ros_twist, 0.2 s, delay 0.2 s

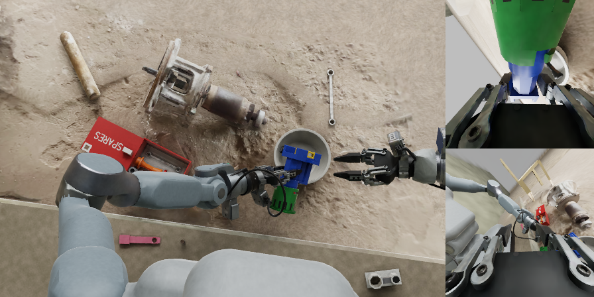R 336 -188 407, -10 97 -22, 75 -7 -65, 56. L 366 -120 135, 37 -77 -51, 25 62 -75, 44. Camera 100 44 1551, 21 3 -98, 14 -99 0

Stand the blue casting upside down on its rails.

right_twist: {linear: {x: 0.000, y: 0.000, z: 0.000}, angular: {x: 0.00, y: 0.00, z: 0.00}}
right_gripper: {position: 0.055}
left_twist: {linear: {x: -0.001, y: -0.017, z: 0.009}, angular: {x: 0.31, y: 0.44, z: 0.26}}
left_gripper: {position: 0.000}
